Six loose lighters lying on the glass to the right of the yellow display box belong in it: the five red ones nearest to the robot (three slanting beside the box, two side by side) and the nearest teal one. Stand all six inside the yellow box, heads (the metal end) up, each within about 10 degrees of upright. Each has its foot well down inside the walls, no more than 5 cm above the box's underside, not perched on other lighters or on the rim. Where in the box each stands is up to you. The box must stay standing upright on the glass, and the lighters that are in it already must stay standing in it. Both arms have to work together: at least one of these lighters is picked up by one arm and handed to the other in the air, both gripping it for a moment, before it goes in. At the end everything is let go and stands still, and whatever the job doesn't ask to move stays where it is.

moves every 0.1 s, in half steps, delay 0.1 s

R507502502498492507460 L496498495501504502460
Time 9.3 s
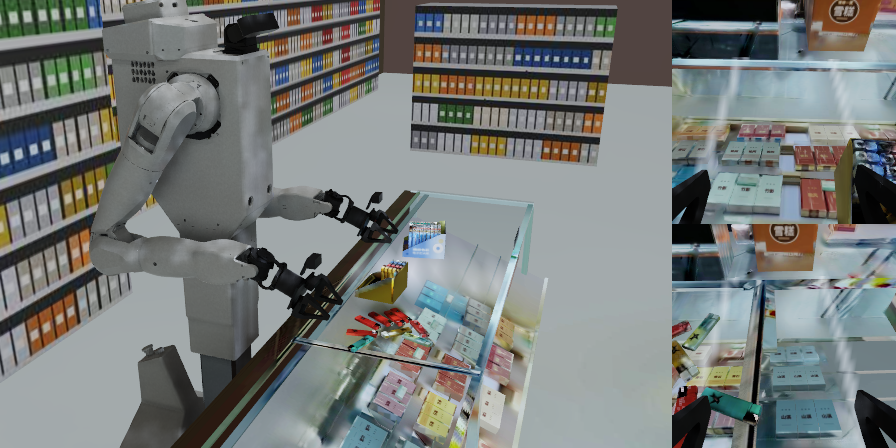C521 R497700623585540467464500407090e350685683 L543699742588538471469500405089e391686787

R515504505498482511460 L493496492501506504460
R520502503495472517466 L492496490504510505460
R522500501492468520487 L491494488506514504475
R522502502491466522500 L489496487506516504492
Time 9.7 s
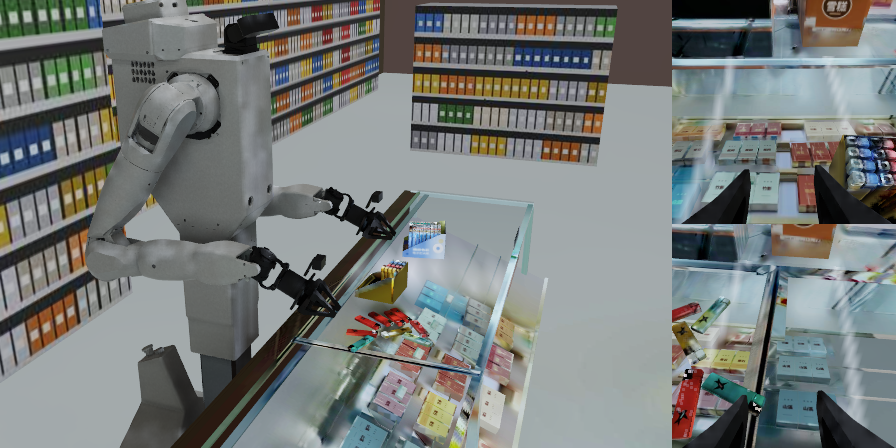C521 R498702624585548477476496403042e350686673 L542698741586540467464501407036e392686790

R522500502493466522500 L490494489506514504500
R522500501493466522500 L490494489504514505500
R521500499491466521500 L491494486504514505500
R519502499491466521500 L491494486504514505500
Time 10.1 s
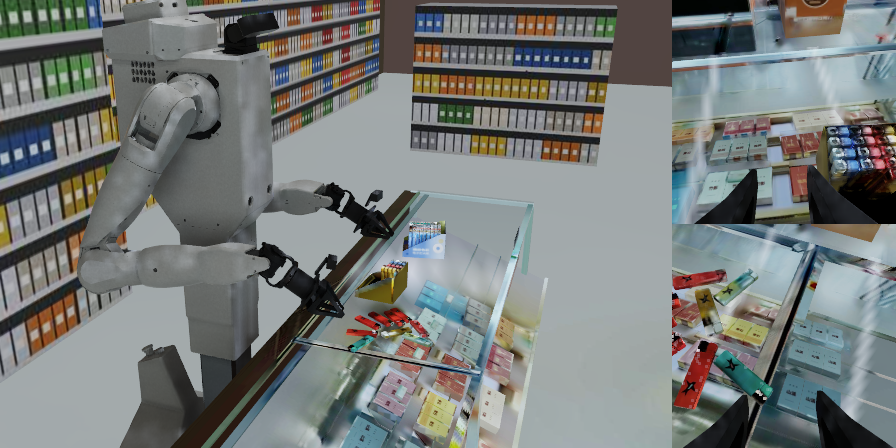C521 R502703625579561495501490400042e353685651 L540697738581544460455503411030e395686796

R519504499493466522500 L491496486505514507500
R520502497493468522500 L491496486505516507500e527496543
R521500494492468520500 L491494488506516504500e527496545
R521500494492470518500 L491494488506514504500
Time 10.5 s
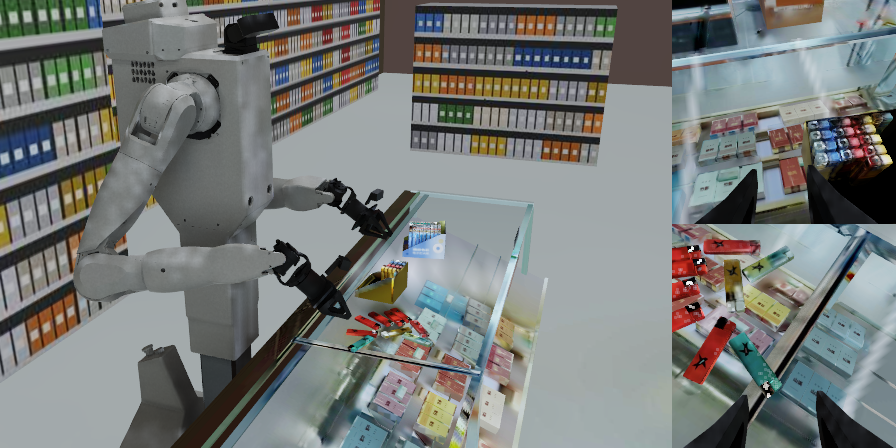C521 R504705627568572510525489404042e360680628 L538696736574548453446503416030e399685803

R519502493492472518500 L490496489506514504500
R519502495492472518500e556452398 L489496487504514505500
R519500495492472518500e561450405 L490496489504514505500
R520500491494474517500 L491496488504514505500
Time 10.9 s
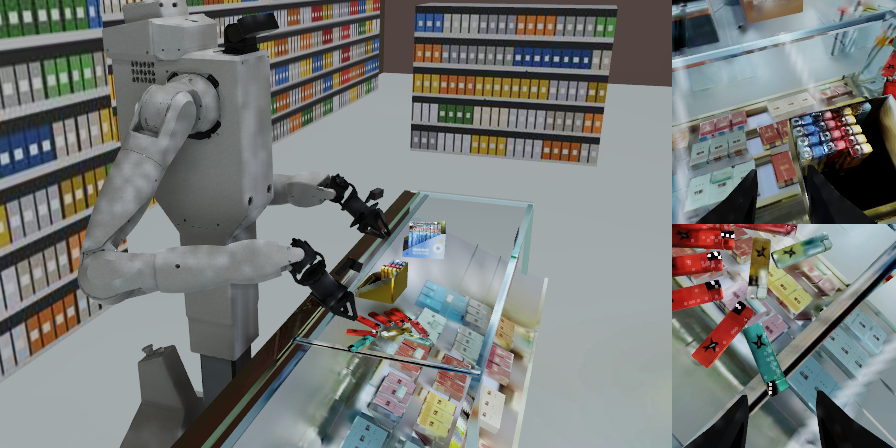C521 R507708629554581520546491412042e369672610 L537695734568551448437504422030e404684809

R523498487493476515500 L491496486504516505500e536492540
R521502492493476515500 L491496486506514504500e537490544
R518502498494476513500 L492496490506514504500
R521500492493478511500 L490496489506514504500
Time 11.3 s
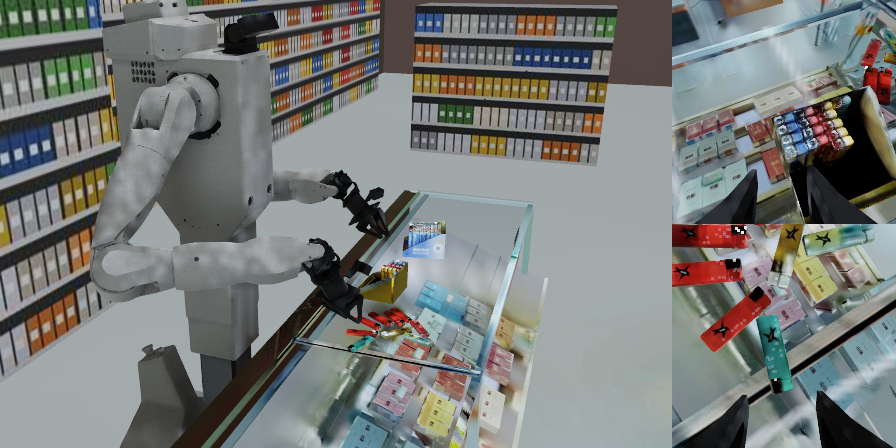C521 R508710630539588526562496422042e380665597 L535694731561555443430504429030e410683816

R521502494494480513500 L490498489507514506500
R518504498495482510500 L489500487507516506500
R521502499496486506500 L491498488504516505500
R517506500499492503500 L494500489504514505500
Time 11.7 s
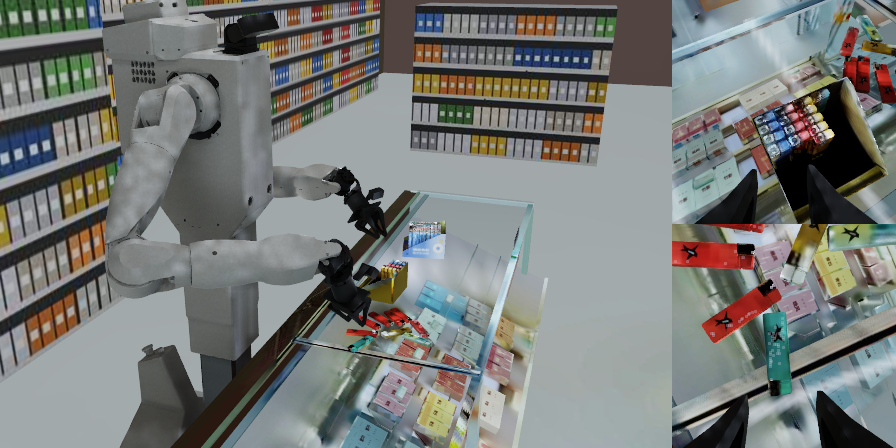C521 R510712630528592528571500430042e389660592 L533694729553559439423504436030e415682821

R512512504 L491502488506514504500
R510514509 L489506487506514504500e543484535
R509516514 L490506491506514504500e546480538
R508516516 L493510494507514506500
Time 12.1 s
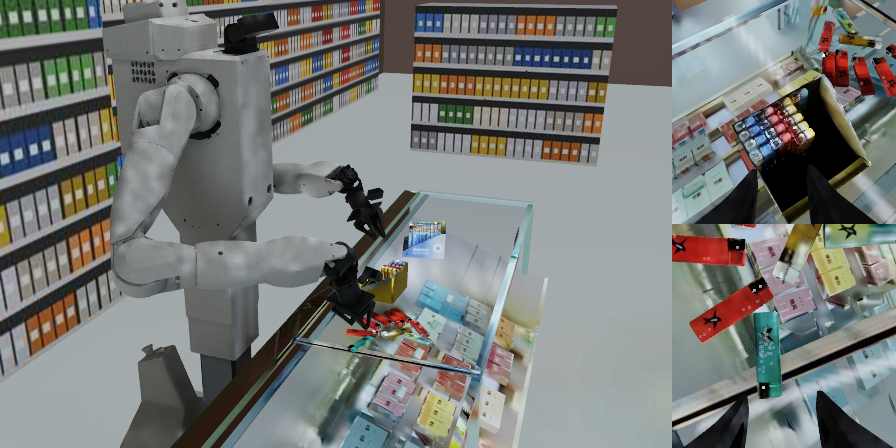C521 R512715629525593528573500432042e392660591 L530693725544562435416502446030e423679827

R509514512 L495510493507514506500
R507508508 L498506494503508503500
R508508510 L497508499503506503500
R508510510 L495512498503508503500e533482526
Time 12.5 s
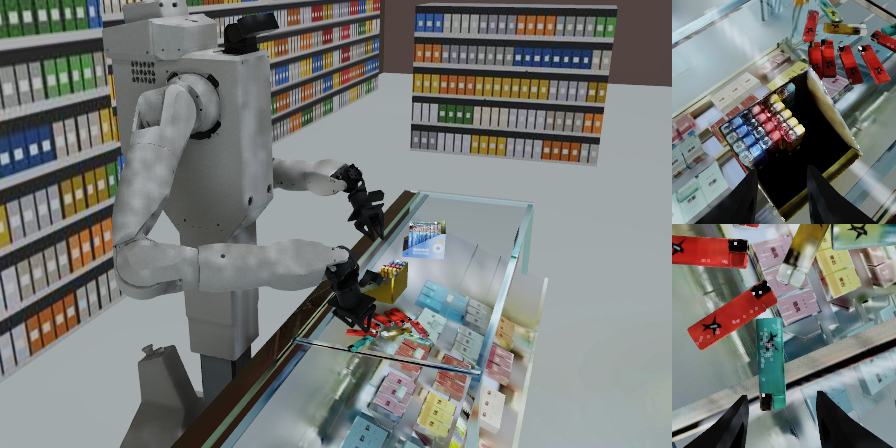C521 R513717630525593528573501432042e393662593 L530694724537565434412502452030e430676832

R508510510 L497512497503508503500e536480527
R508510510 L503510503505508502500
R510510509 L505510502504508500500
R510510509 L499510498503506501500
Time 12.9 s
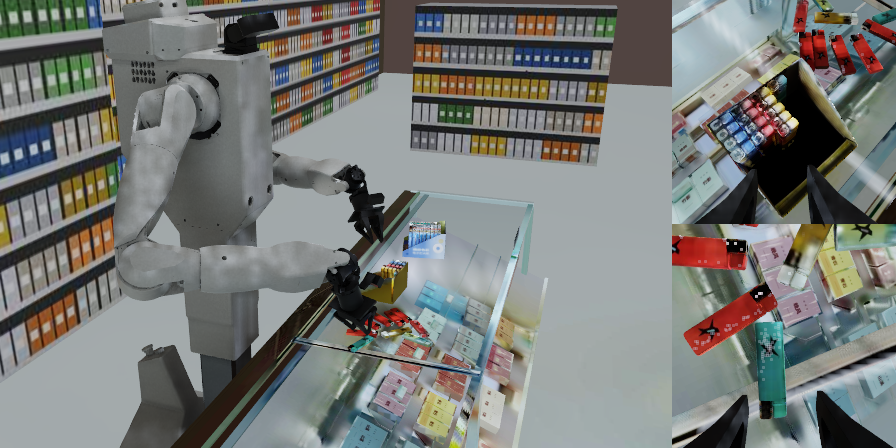C521 R513719631525593528573501432042e393663594 L529697724532567433409500457030e435673836

R507504508 L498508501
R507500506
R506498504
R506498504
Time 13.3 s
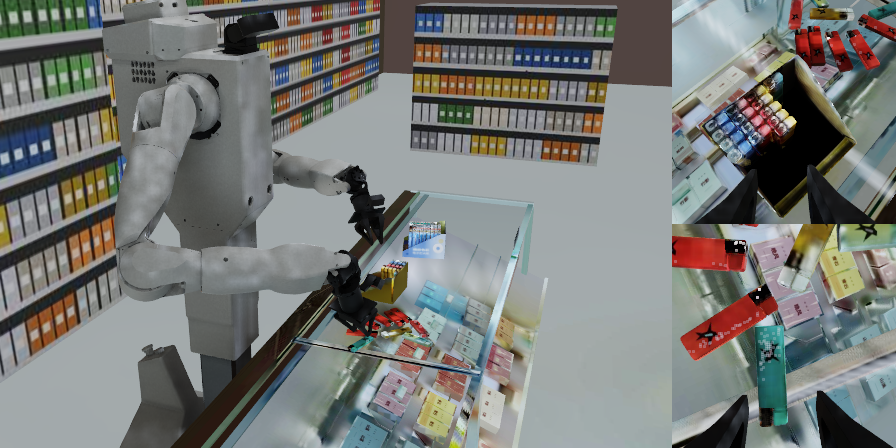C521 R513720632525593528573501432042e394663594 L529697724530568433409500459030e437673837

R506498504
R505498502
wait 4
R500508511500498500500 L501490497501504502500
R499518522500496500500 L500482494502508506500
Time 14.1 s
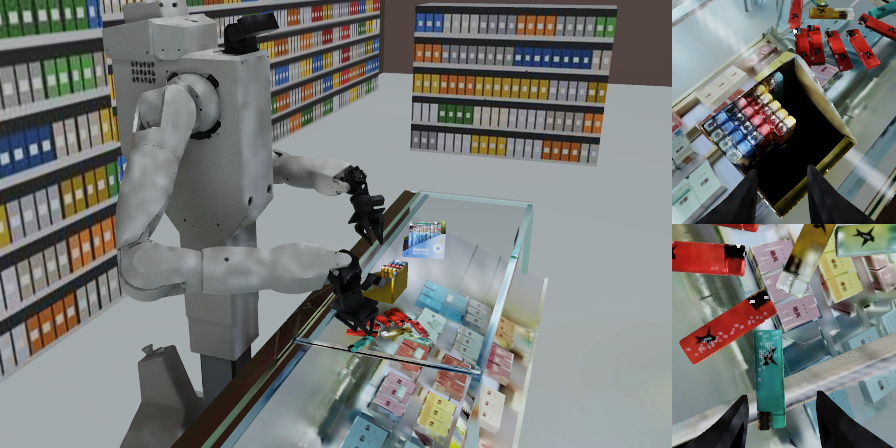C521 R514720632525592528574500432042e394664595 L529698724530568433408500460030e438673837

R503526526500494500500 L505476490503510508500
R507526525 L508474488503512508500
R513524519 L509478484503514508500e571476514
R517522517 L509480484505514509500e576470517
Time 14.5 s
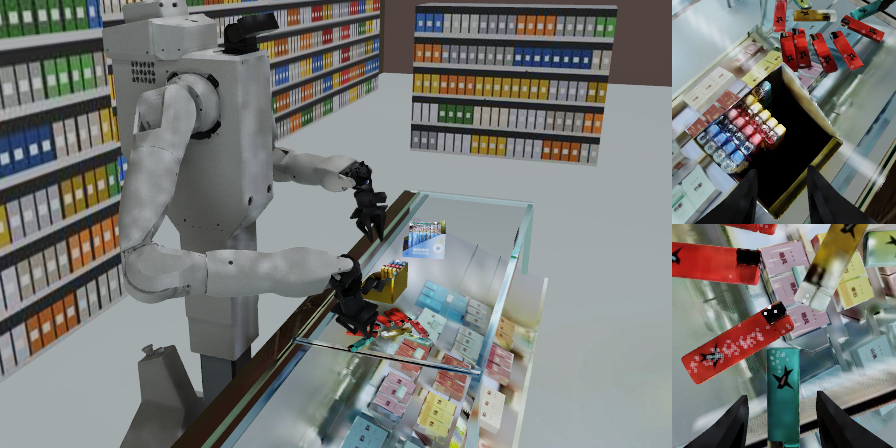C521 R515725637524593529576501435042e396666597 L528694721521570432406496467030e445671838

R512520510 L514480486507512506500
R505518507 L518478485505512507500
R500514500 L512482481503512508500
R499514498 L509486479503514509500e571470502
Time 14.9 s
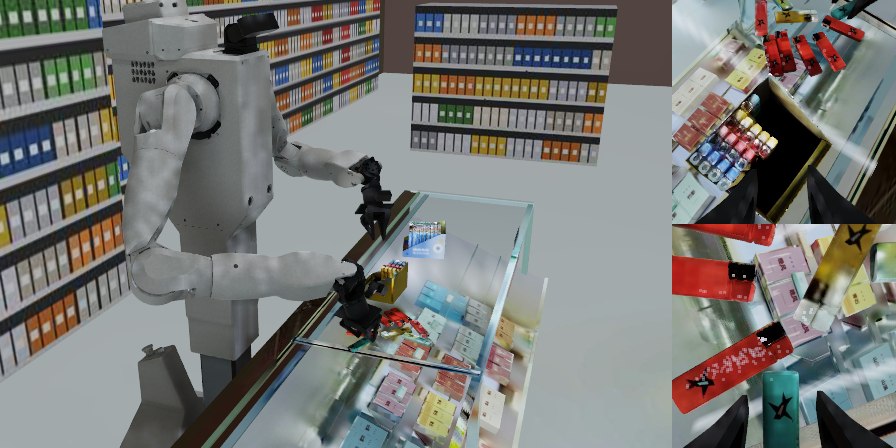C521 R517729638525592529576500435042e398668599 L529692717510573433403491476030e458667839

R500510500 L512484481505512507500e574464505
R497512503 L515482484505514507500
R496508501500498500460 L522478483504512505500
R496508501500498500460 L518482480505512507500
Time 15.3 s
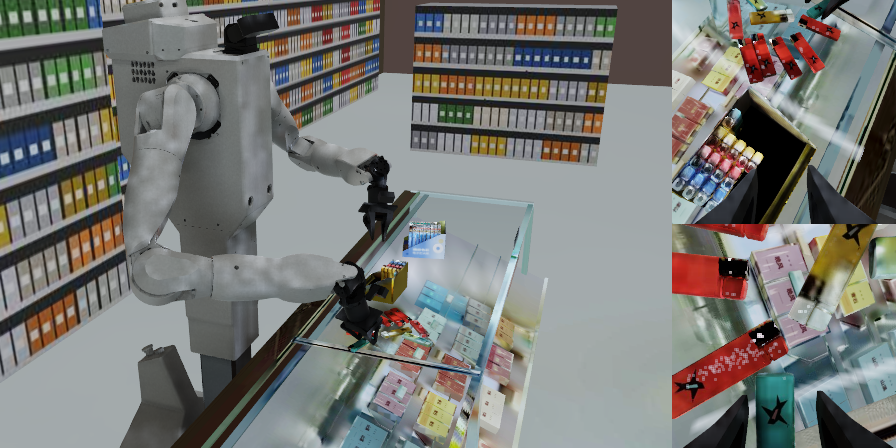C521 R517730638525592529576500435035e398668600 L529690713498575434402484486030e470662838

R497506499500500500473e497508510 L511486477505512509500e564472487
R499506496498500501479e497508510 L513484478505512507500e566466488
R496484500499502503479 L518478480502512506500
R497454497500502500479 L520480480504512505500
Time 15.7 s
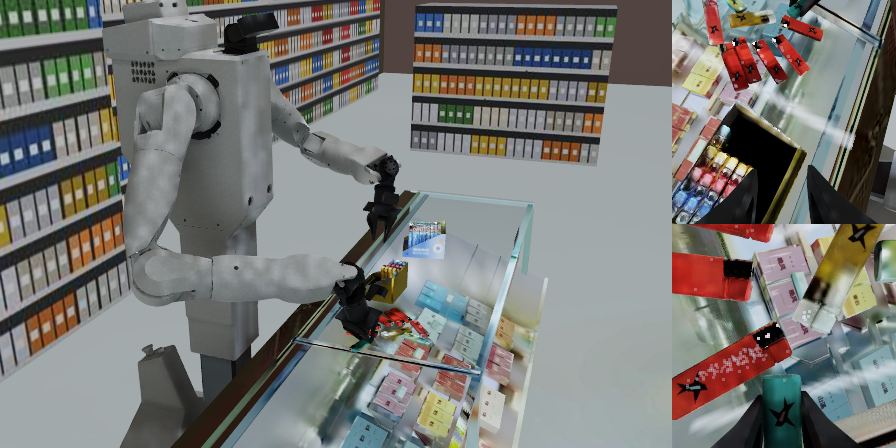C521 R517730639525592529576500435023e398669600 L529689709486576437403478494030e481658835

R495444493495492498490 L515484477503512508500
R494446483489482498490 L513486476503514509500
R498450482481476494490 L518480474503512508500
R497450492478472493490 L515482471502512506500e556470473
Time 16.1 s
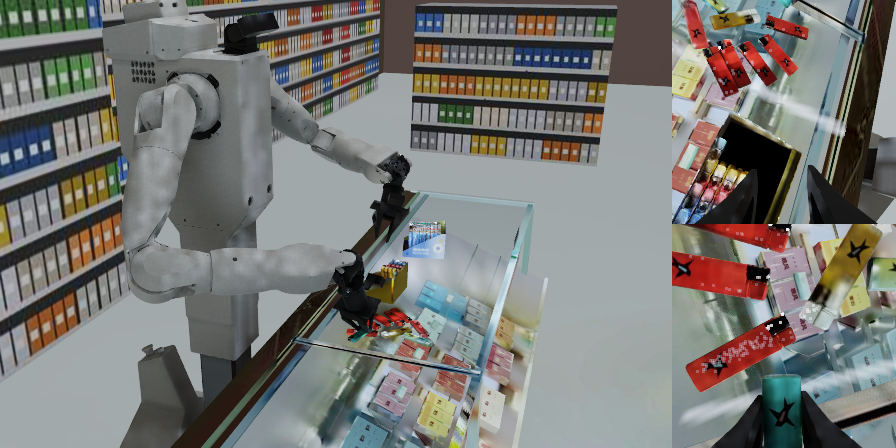C521 R516722638524594526581496441019e398665596 L531688706476577441404472503030e491653832

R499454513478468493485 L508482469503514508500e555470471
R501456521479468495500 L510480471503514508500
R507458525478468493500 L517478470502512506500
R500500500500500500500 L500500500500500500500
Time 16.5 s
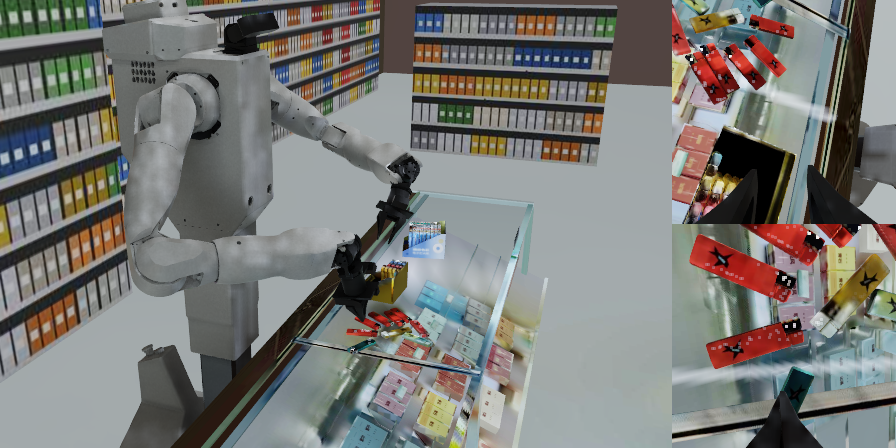C521 R515716641522596517591486462000e402659591 L532686702466577446407466510030e499649827

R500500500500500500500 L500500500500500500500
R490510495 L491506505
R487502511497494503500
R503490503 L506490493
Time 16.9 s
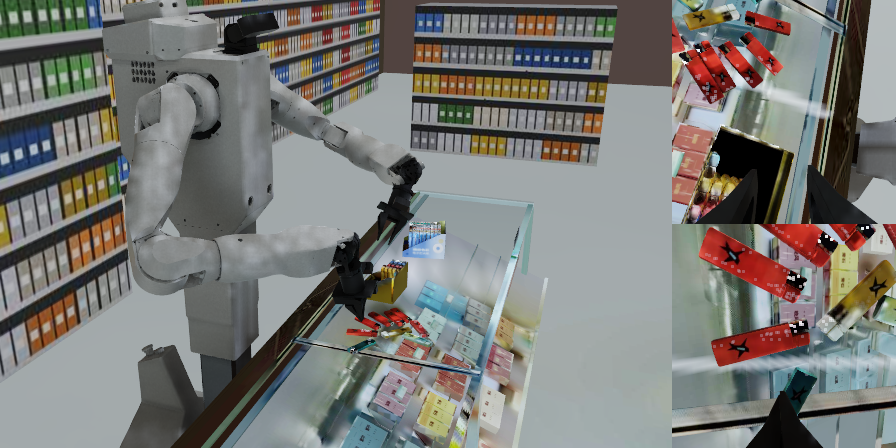C521 R514716642521596515592485465000e403658590 L532687702464577448407464511030e501648826

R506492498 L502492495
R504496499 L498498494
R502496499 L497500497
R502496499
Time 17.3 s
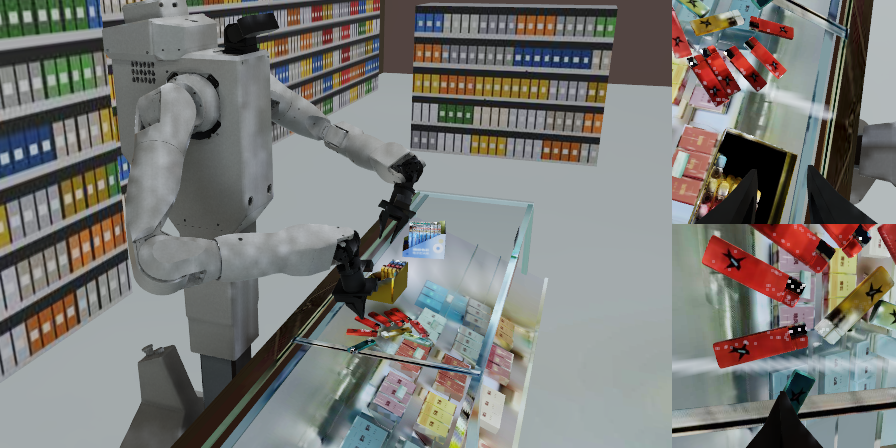C521 R514715642522596516592485465000e403658590 L533686701465577447407465511030e501648826

hold
hold
hold
R500488487505508502540 L505490485498504501500
R499478475511516502540 L510480471499508503500
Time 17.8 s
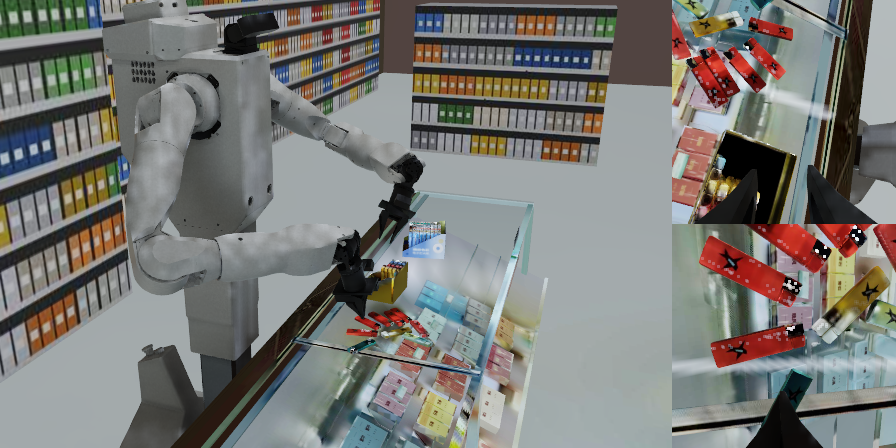C521 R515715642522596516592485464004e403658590 L532686701464577447407465511030e502648825

R501478463516524503537 L514478463500512504500
R493490458517528505516 L513482465500514506500
R490514461517530506500 L511488472502514506500e545468466
R488532468520530508500 L510492475503512508500e545464466
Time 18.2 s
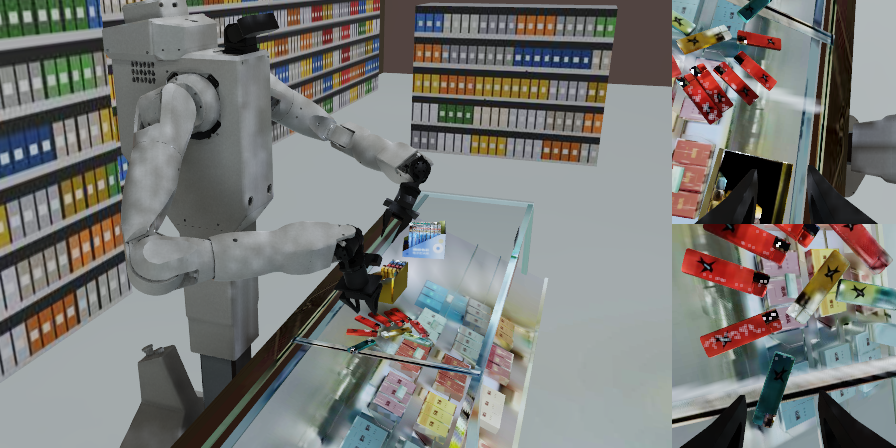C521 R517709636525594523585490448044e400659590 L533684695457575451410461519030e508646818

R489546481517526506500e471536532 L512486474503512508500
R490552497515522505500e476542539 L517482470502514506500
R491552510508512505500 L510486469500514506500
R490546514506502504500 L506494470503514508500
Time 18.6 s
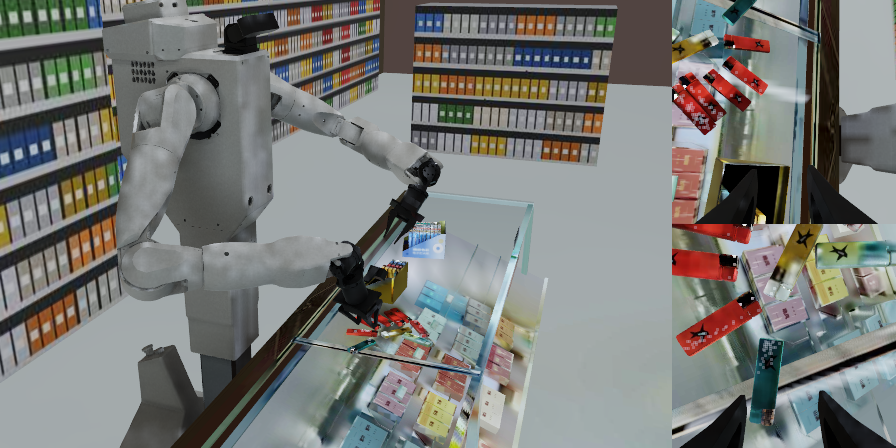C521 R516716631527592528575498434044e395663594 L535682691448574457415455526030e515641812

R495524504 L505496473503514509500e535472455
R501506497 L505498473503514508500e535468455
L509486471503514508500
L512482470502514506500
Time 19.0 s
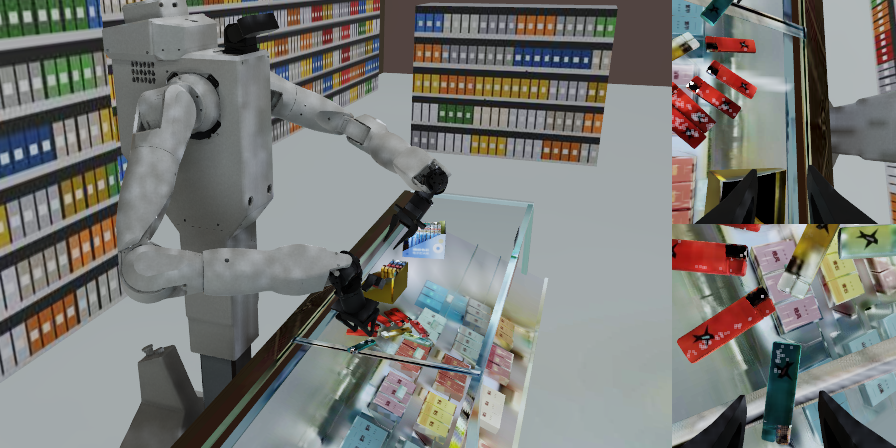C521 R515721632525592529575501434044e394665596 L534683687439571465421448532030e521637803

L508492469503514508500
L502498470503514508500
L498502471503514508500e529464451
Re499508509 L499500473503514508500e531456450
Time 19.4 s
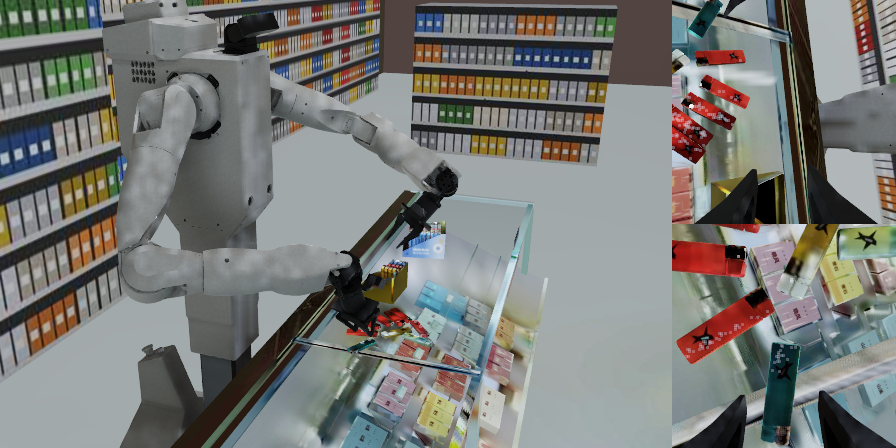C521 R515720632525592529575501434044e394666596 L535682682432568472428443539030e525634794

Re499510509 L503494473502512506500
L507488472500508504500
R495506508 L498498484499506503500
R497504503 L489510493e511476490
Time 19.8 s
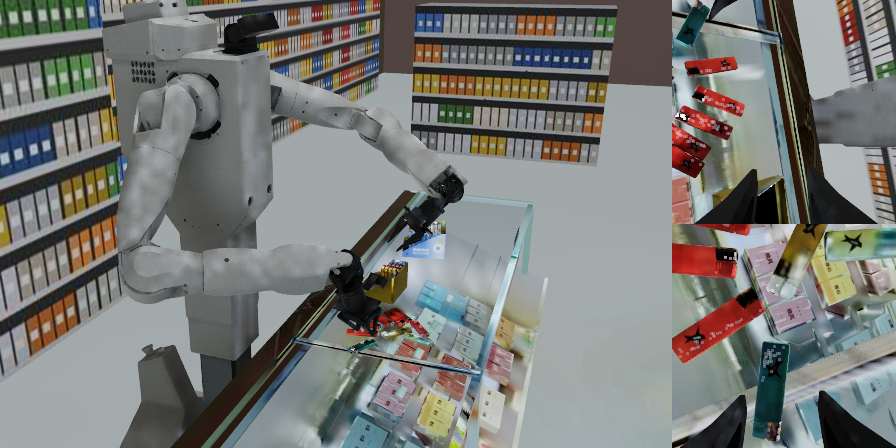C521 R516720631526592529575499433044e394666597 L535681677428565478433440543030e529629786

L487516500e510474498
L494506500
L500494494
L494502496
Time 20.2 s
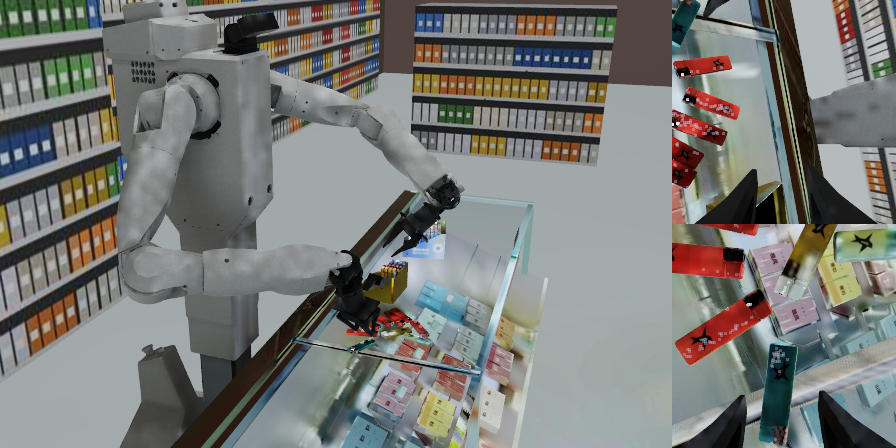C521 R515720632526592529575500434044e394666597 L532685677427565479434439543030e530627785

L496506500
L496504501e502492499
Le504492499
hold
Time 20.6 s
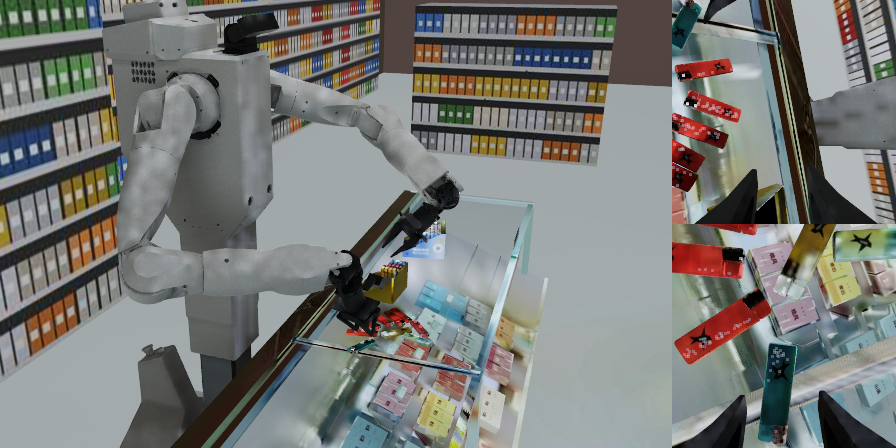C521 R515720632526592529575500434044e394666597 L531685676427564479434439543030e530626785

L504496499
L504496499
hold
hold
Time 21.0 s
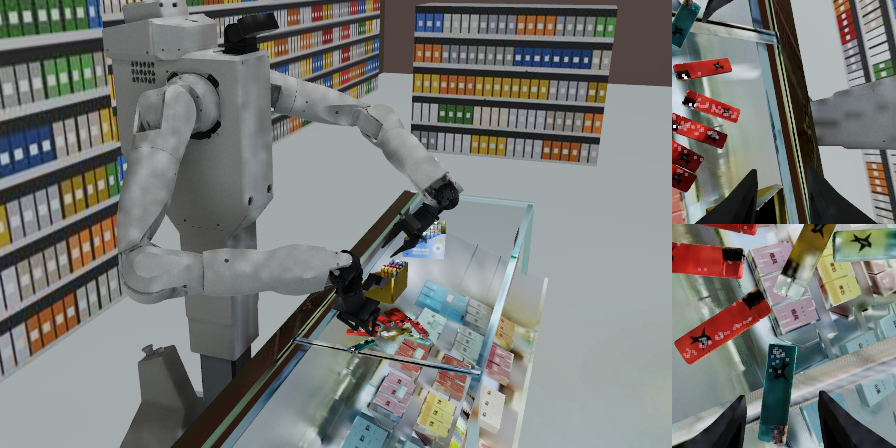C521 R515720632526592529575500434044e394667598 L531685676427564479434439543030e530626785

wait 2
R501506504500506500500
R503510508500512500500
R502514512500514500500
R499518515500512500500
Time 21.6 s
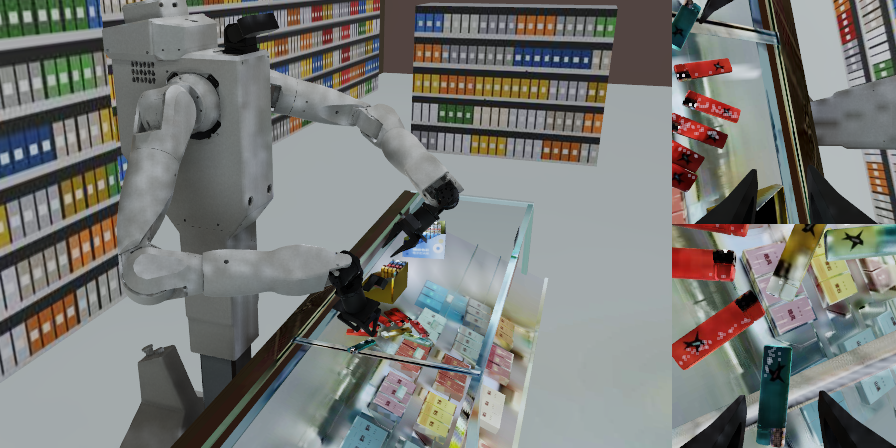C521 R516721632527592528572500430044e394668599 L531685676427565479434439543030e530626785

R502514512500514500500
R503510509500512500500
R503510509500506500500
R505512509
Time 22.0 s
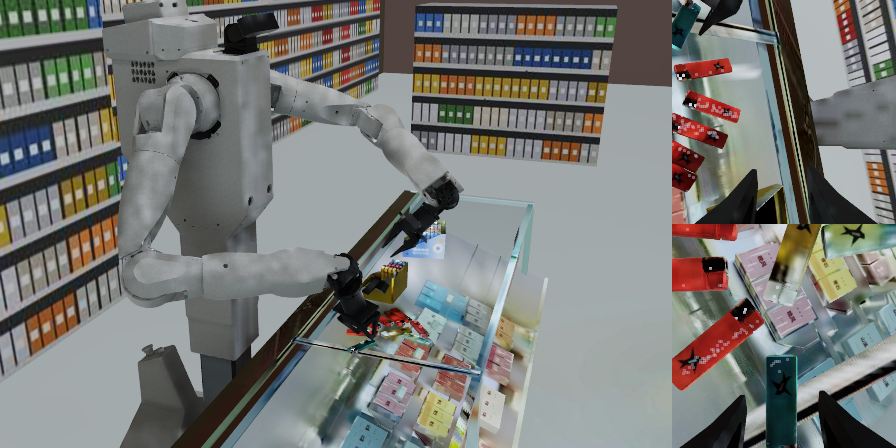C521 R516724634529592526566500425044e393671603 L531685676427565479434439543030e530626785

R507514506
R508514504e507516519
R507514506e506516521
R506512511
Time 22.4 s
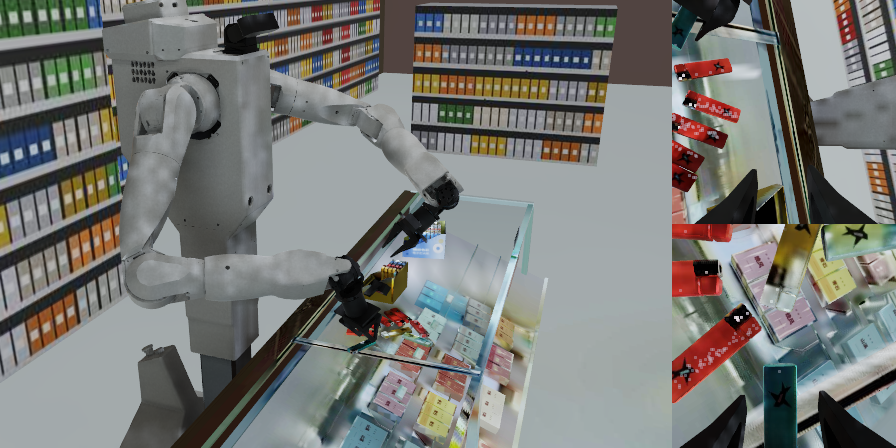C521 R518726634530592524566499425044e394673605 L531685676427565479434439543030e530626785

R503514508
R501516502
R500512500
R499510503
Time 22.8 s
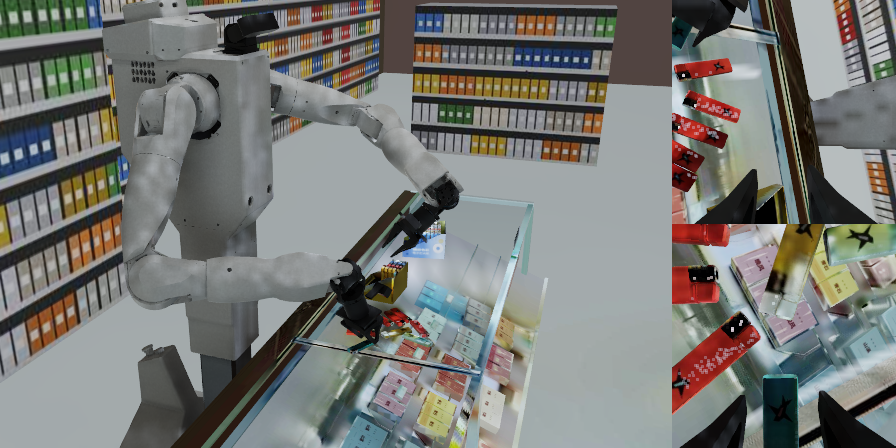C521 R518728635530592525566500424044e394675607 L531685676427565479434439543030e530626785

R499510503
R500510500
R498510501e498512518
R498510501e498512518
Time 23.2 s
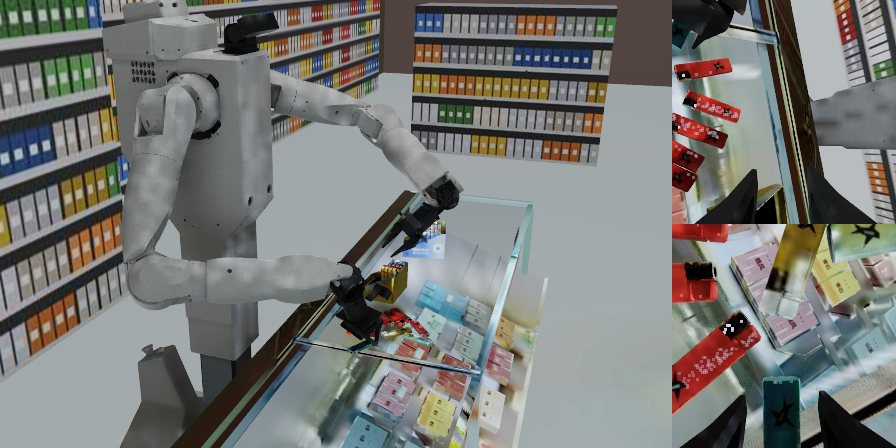C521 R518729635530592525566499425044e394675608 L531685676427565479434439543030e530626785

R498510507
R498510507
R501508502
R499510503
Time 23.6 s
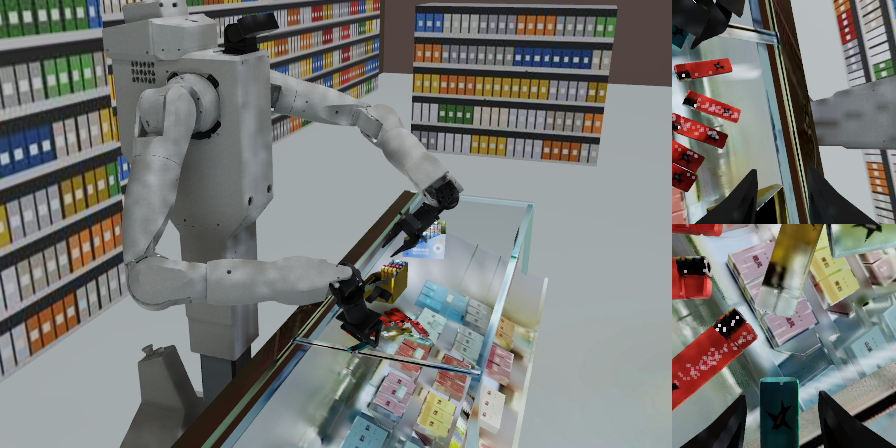C521 R518730635530592525566499424044e394677610 L531685676427565479434439543030e530626785

R500500500
hold
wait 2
R500504500500500500460
R498504501500500500460
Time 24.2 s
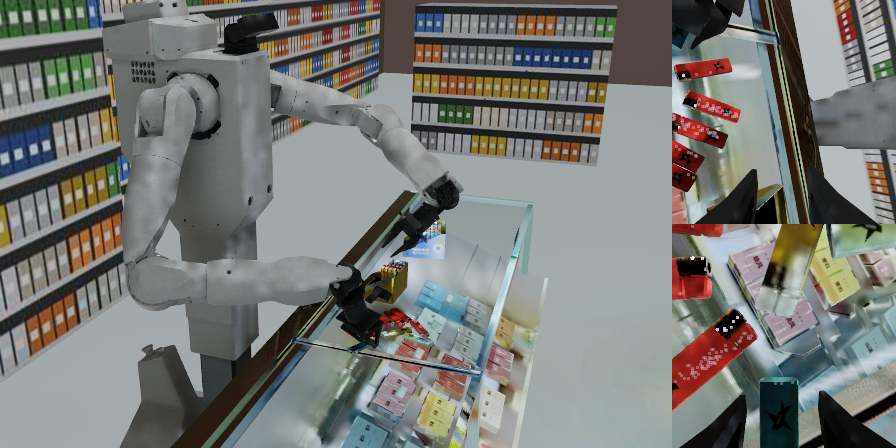C521 R518730635530592526566500425038e394677610 L531685676427565479434439543030e530626785

R499504498498500501470
R502504495497500499479
R500504496497500499479
R500504496498502501479
R500480496e498504507
R501454497e500500500
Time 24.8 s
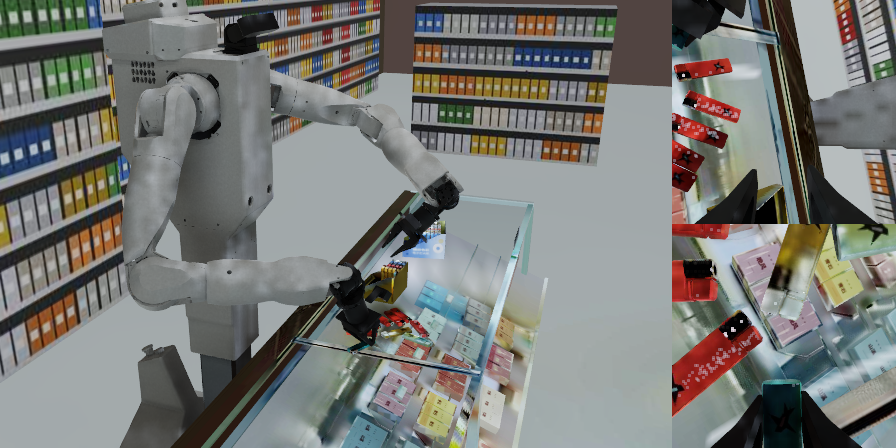C521 R518730635529592525566500425023e394676610 L531685676427565479434439543030e530626785

R496446495495492498490
R494448496492480496490
R494450489482472496490
R498448494477468496490
